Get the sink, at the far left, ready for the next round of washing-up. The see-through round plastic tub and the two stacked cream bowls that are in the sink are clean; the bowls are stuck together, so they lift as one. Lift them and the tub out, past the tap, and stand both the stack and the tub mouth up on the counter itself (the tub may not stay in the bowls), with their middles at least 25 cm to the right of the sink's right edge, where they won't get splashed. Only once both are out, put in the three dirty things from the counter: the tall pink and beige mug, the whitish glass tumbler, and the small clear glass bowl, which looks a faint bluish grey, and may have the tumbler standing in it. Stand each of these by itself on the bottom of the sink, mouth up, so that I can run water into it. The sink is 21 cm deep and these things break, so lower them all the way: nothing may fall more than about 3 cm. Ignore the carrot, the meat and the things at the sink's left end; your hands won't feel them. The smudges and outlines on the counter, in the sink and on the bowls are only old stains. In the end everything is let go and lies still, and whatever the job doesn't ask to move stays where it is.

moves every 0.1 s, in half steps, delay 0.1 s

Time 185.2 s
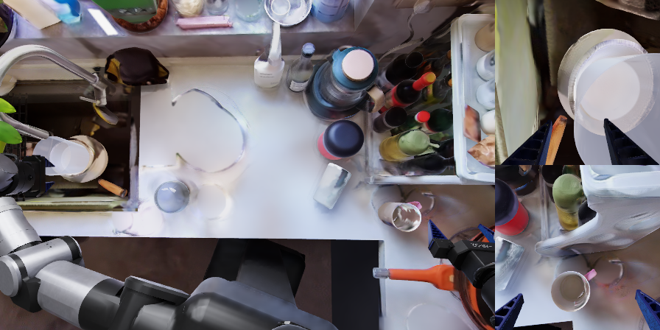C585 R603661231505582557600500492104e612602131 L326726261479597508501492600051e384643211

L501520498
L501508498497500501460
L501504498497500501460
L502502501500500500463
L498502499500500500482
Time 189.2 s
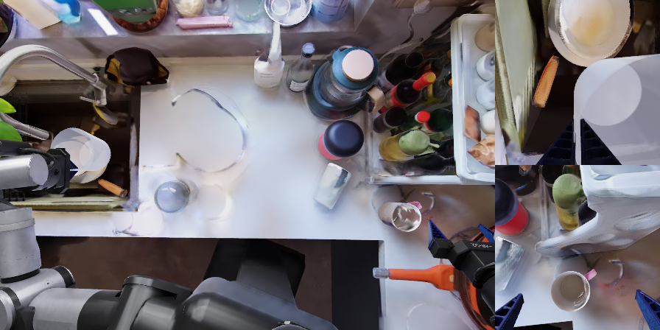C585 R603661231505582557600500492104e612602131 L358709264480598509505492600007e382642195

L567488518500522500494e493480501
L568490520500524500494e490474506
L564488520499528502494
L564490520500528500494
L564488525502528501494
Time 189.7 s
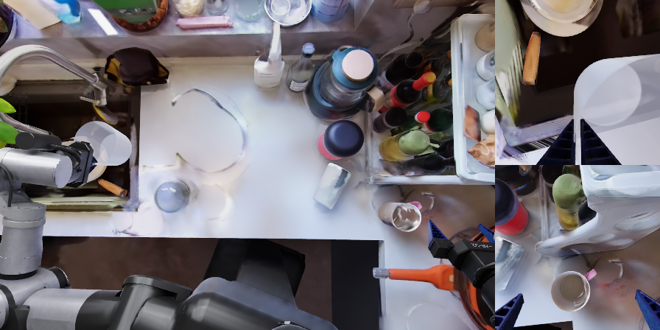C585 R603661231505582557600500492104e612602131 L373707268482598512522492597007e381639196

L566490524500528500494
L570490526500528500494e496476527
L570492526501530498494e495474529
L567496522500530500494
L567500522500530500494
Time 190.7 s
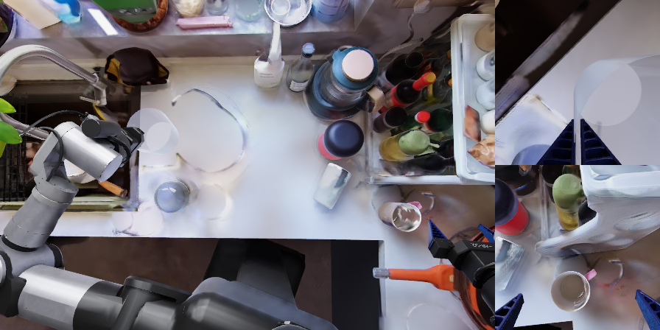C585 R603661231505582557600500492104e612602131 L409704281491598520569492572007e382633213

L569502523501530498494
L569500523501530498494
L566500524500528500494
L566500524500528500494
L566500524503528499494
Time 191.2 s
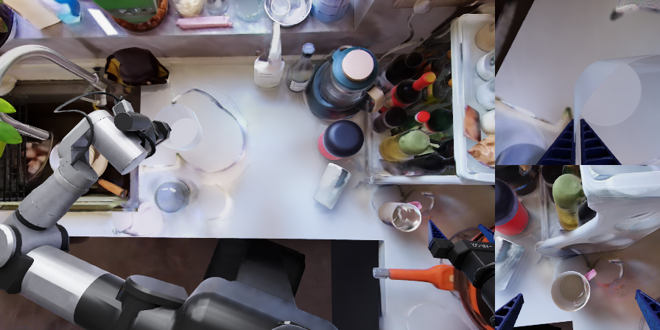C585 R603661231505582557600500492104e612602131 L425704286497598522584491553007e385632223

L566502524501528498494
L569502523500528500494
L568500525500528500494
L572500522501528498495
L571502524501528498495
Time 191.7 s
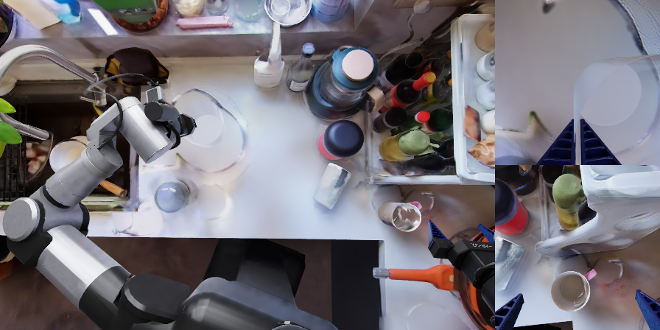C585 R603661231505582557600500492104e612602131 L442704292503597522595491529007e393637235

L571500520501528498494
L571498515500524500494
L572498507500522500494
L572496503501522498494
L572494495501522498494e537498529
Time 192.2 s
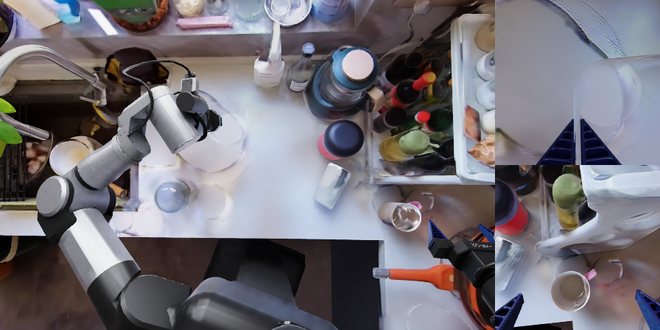C585 R603661231505582557600500492104e612602131 L461704296509597521599490504007e405642245

L573494492500520500494e538494532
L572494489500518500494
L571494488500518500495
L571492488501518498495
L571492488501516498495
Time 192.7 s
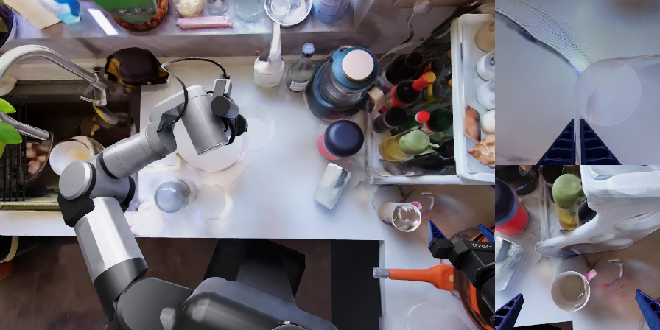C585 R603661231505582557600500492104e612602131 L479702294513597520599490487007e415643252

L569494487500516500495e546488525
L571494488500518500495e546484525
L543494495502510501495
L537500494500510500495
L539504493500510500495
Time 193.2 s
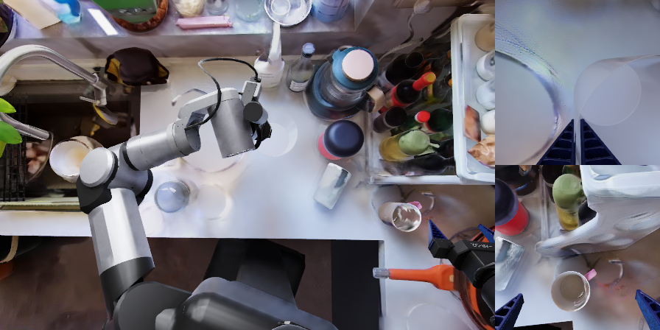C585 R603661231505582557600500492104e612602131 L494701291515597518596490474007e425641257

L542504492501510498495
L524514496e513492506
L512522499e503492504
L503522499
L504518500
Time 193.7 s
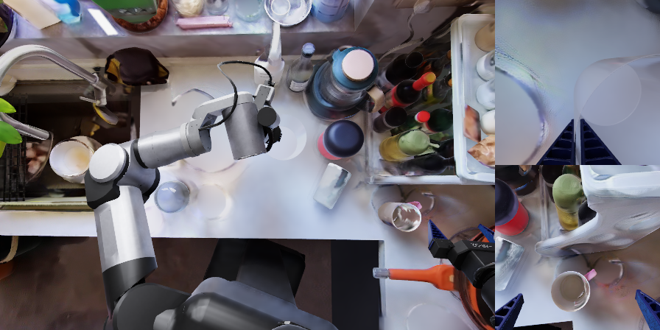C585 R603661231505582557600500492104e612602131 L500704290516597518594490469007e430641258

L505518498500502500495
L504518497
L503518499
L503518499
L502514496
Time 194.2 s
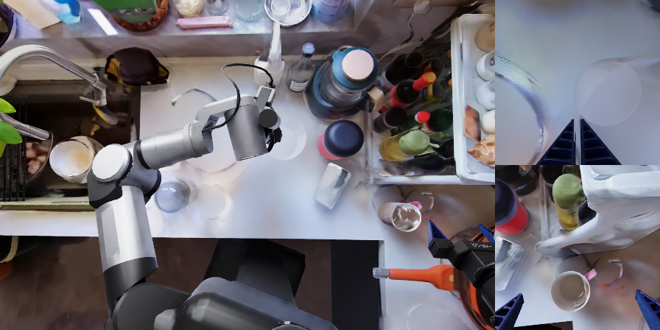C585 R603661231505582557600500492104e612602131 L501707290516597518594490468007e430643258

L502508496
L501504498
L503502499
L503502499
hold
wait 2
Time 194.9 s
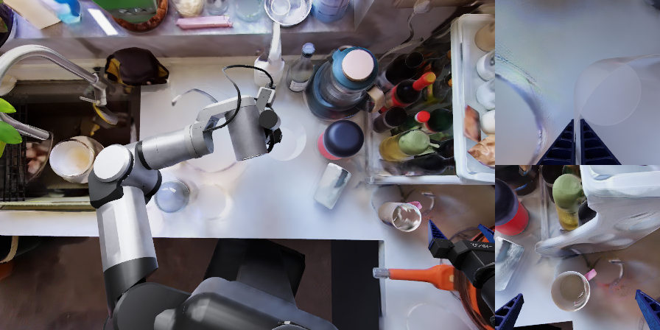C585 R603661231505582557600500492104e612602131 L501709290516597518594490468007e430643258

L500502500500500500540
L500502500500500500540
L499500497498500499530
L501500498500500500510
L499500502
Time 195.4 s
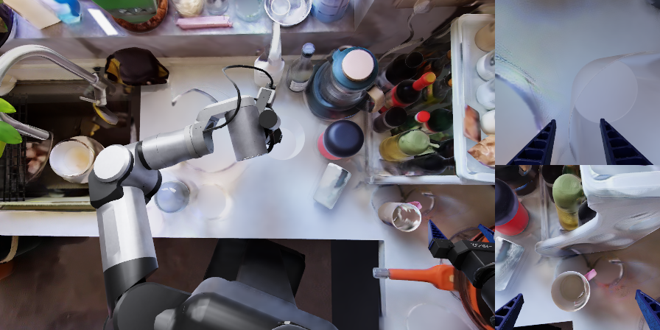C585 R603661231505582557600500492104e612602131 L501709290517597518594490468045e430643258

hold
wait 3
L496482498
L496464496
L488440496
L482426491
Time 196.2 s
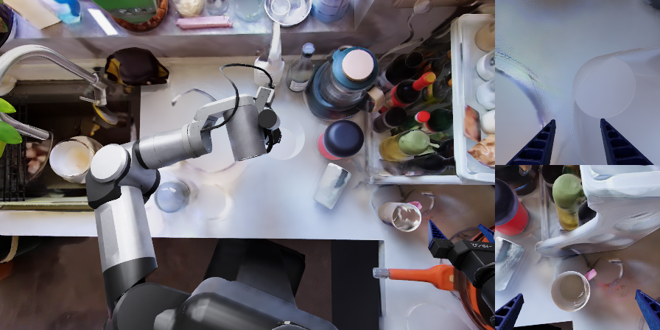C585 R603661231505582557600500492104e612602131 L500704289516597517594490468045e428641258

L464418482500500500505
L451418469501500498506
L436420462e429430485
L430424456e424420478
L443436467
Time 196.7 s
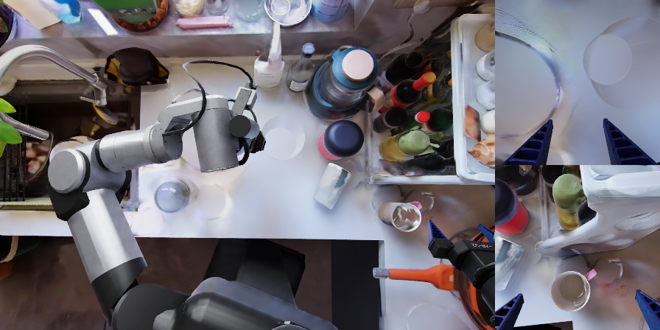C585 R603661231505582557600500492104e612602131 L488684281517597516594489469050e417629257

L459452475
L478476487
L493492496e493484496
L499500497
hold
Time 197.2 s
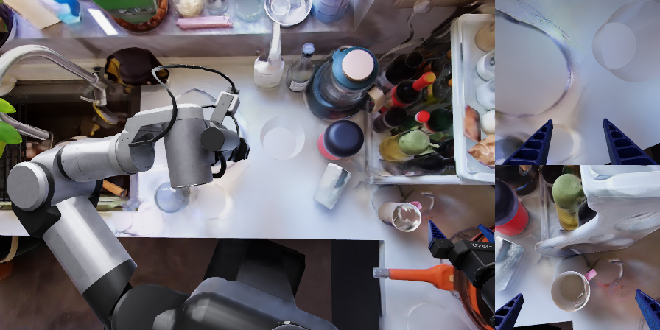C585 R603661231505582557600500492104e612602131 L481676277517597517594489468050e409621253

hold
L502500505500498500500e502502501
L506502514500490496500e502512501
L513506527500478487500e499528497
L516510539497466479500e495542493
L514514552495456475500e494552490
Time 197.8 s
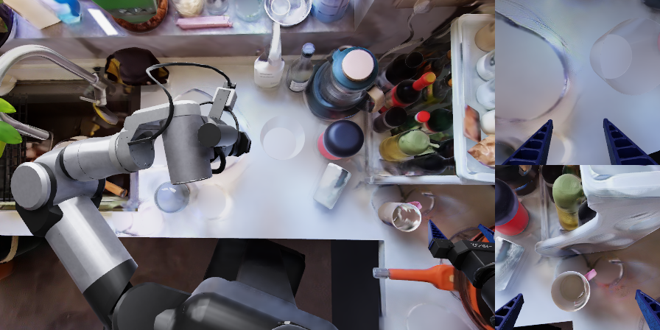C585 R603661231505582557600500492104e612602131 L483677281521596520596483479050e408624252

L505520565494444472500e493562483
L487528576492432467500e487572473
L460538585488422465500e481578462
L427550589486414466500e479580452
L390566586482406469500e477578439
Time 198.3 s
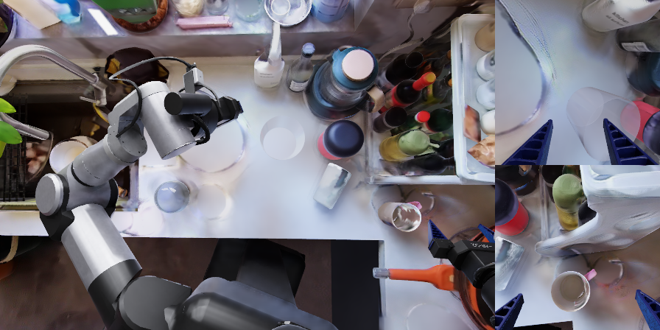C585 R603661231505582557600500492104e612602131 L479683300533589531583457536050e405641245

L346584575480398472500e474576427
L305598555480392477500e472570412
L270610522482388482500e471562401
L241616481482388487500e471550392
L227614438483392494500e475538389
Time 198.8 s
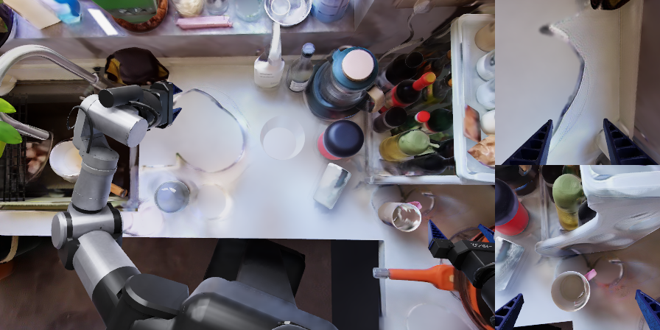C585 R603661231505582557600500492104e612602131 L432706314516589543506456590050e399658225

L222604399484396501500e478526391
L238586367487404504500e483516395
L259566346487412507500e487506404
L294546344488424510500e492500418
L337528356492440512500e494496432
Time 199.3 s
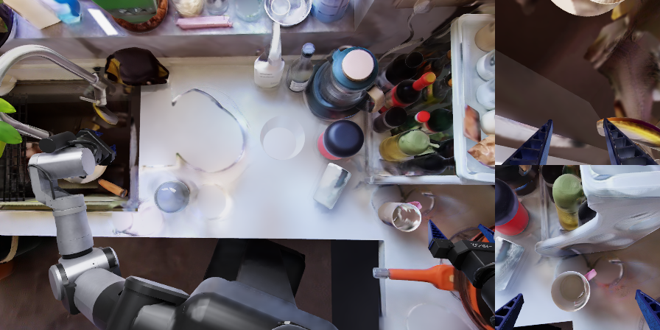C585 R603661231505582557600500492104e612602131 L366727285479593530434464566050e395664200

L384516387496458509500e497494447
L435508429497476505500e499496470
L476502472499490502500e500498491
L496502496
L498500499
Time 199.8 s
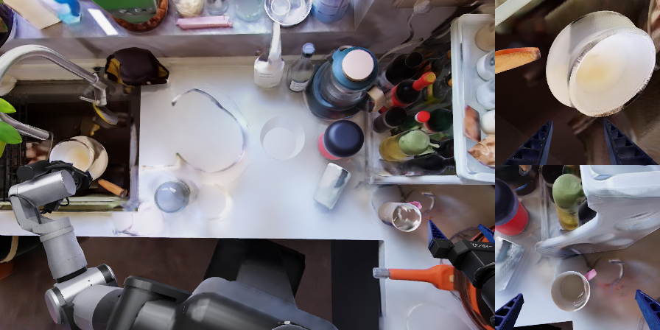C585 R603661231505582557600500492104e612602131 L346730265468593520420462547050e394663190

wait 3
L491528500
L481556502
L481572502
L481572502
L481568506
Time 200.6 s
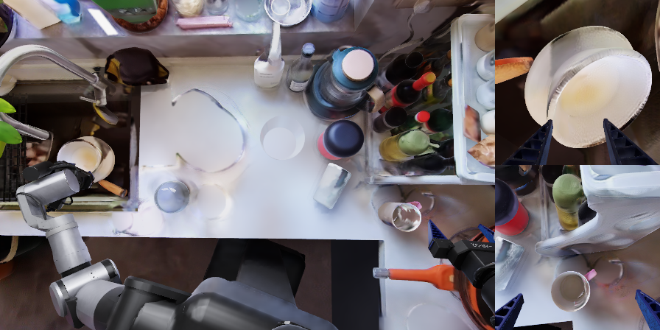C585 R603661231505582557600500492104e612602131 L342739266467592520421462547050e395665192

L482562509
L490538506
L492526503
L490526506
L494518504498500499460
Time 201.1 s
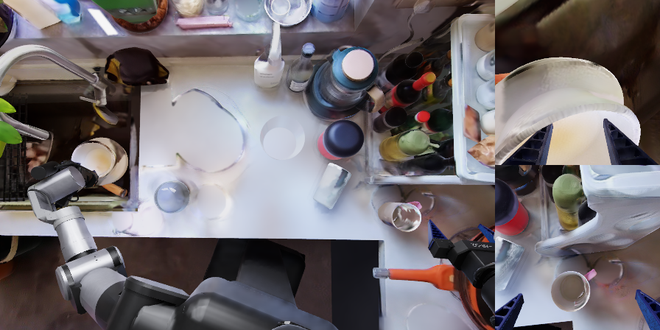C585 R603661231505582557600500492104e612602131 L338752267468592520420462547050e397666200

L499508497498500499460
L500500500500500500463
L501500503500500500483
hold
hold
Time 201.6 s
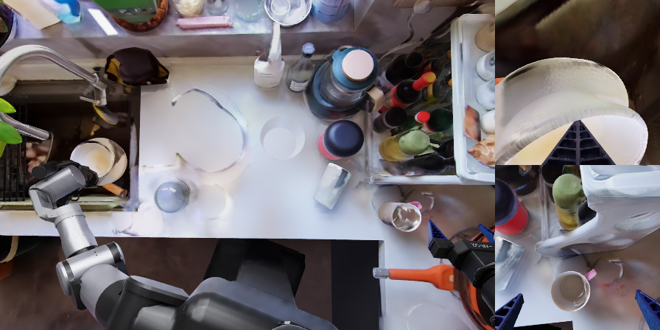C585 R603661231505582557600500492104e612602131 L338754267468593519420463547000e397666202

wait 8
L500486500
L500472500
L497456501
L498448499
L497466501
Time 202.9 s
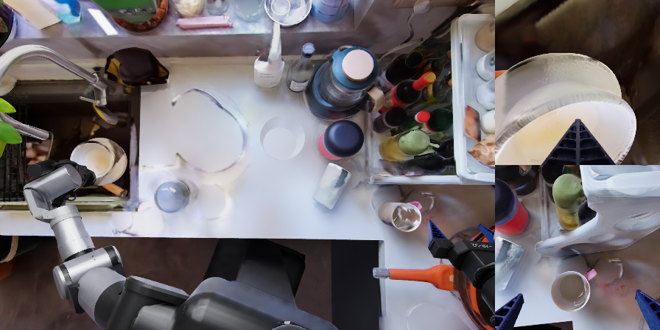C585 R603661231505582557600500492104e612602131 L338748267468593519420463547000e396665201

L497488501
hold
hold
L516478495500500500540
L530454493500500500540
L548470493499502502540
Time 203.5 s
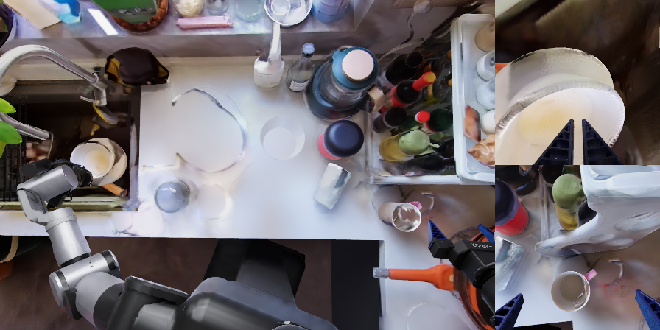C585 R603661231505582557600500492104e612602131 L340742267468593519420463547020e395665197

L561496490499502502520
L572514486500500500507
L569510487
L562518493
L550524494
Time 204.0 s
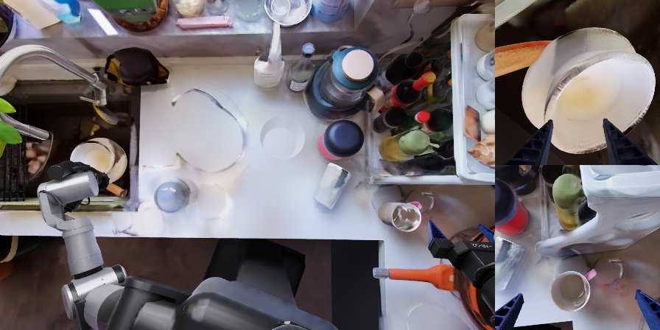C585 R603661231505582557600500492104e612602131 L354741265467593519420462546050e399669189

L521542502
L496554509
L493538505
L495528502
L492528507
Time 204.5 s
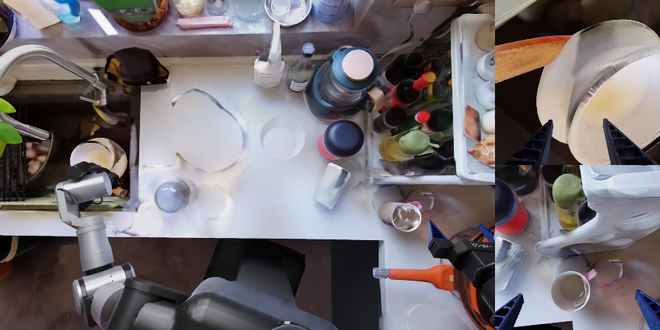C585 R603661231505582557600500492104e612602131 L358751265467593519420462547050e403672189

L494520504498500499460
L498506504500500500460
L501500503500502500464
L499500502500500500483
L499500502500500500491
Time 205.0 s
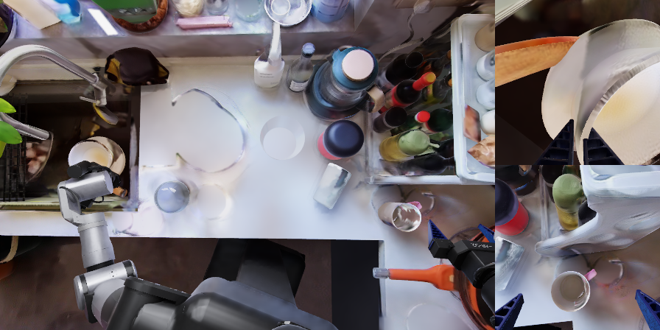C585 R603661231505582557600500492104e612602131 L357754265467593518420463547011e403672191

L499498502500500500491
L500500500500500500491
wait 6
L500486500
L499472502
L496452504
L491438509
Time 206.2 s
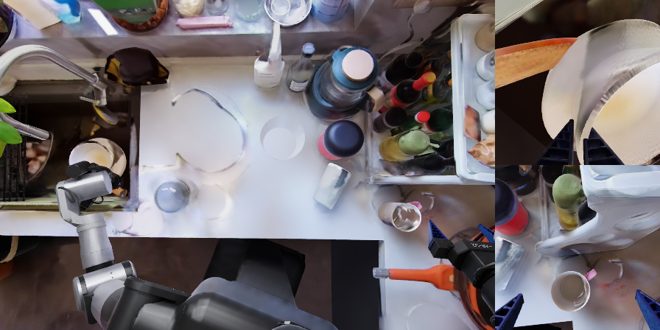C585 R603661231505582557600500492104e612602131 L358751264469594517419465547011e402672191

L493458510
L494482508
L496492504
L496492504
L496492504
L496492507
L496494504
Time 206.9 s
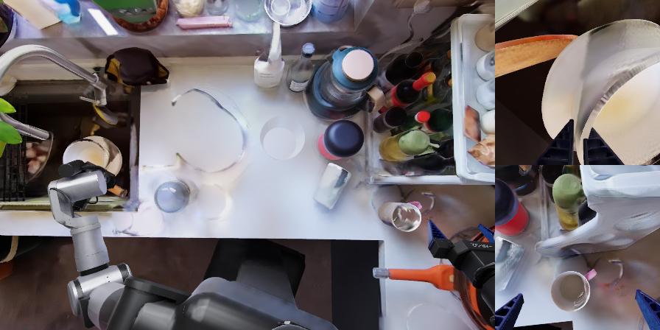C585 R603661231505582557600500492104e612602131 L358746265468593518420464547011e401670189

L496496503
L498498504
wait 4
L507460495501518498491
L515420487501534498491
L513398487501538503491
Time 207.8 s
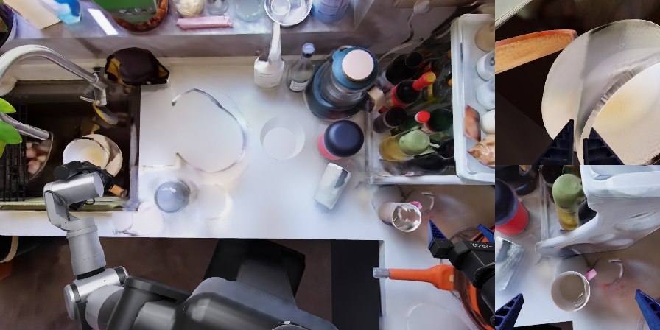C585 R603661231505582557600500492104e612602131 L359743265470593520422464551011e400669188

L518402487501538503491
L530404495500540500491
L535402502500540500491
L547402514500538500491
L553406520500538500491
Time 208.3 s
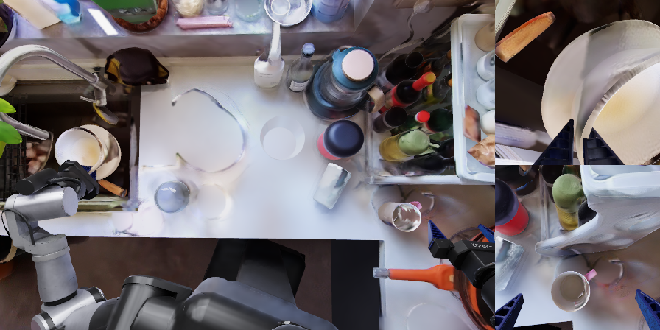C585 R603661231505582557600500492104e612602131 L367715264480593530448464577011e391656179

L559420525502540501491
L561432526502540501491
L560454523500538500491
L556468526500536500491
L560482528498536499491
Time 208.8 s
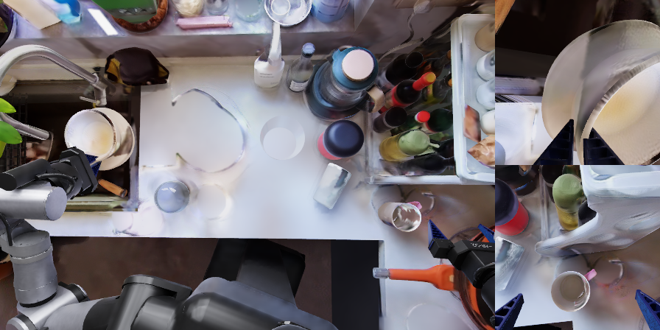C585 R603661231505582557600500492104e612602131 L382698271492593536479463591011e386648183

L565488530499538497491
L566492529499538497491e488480532
L564492528501536498491e488478534
L562492529501536498491
L564492528499538497491
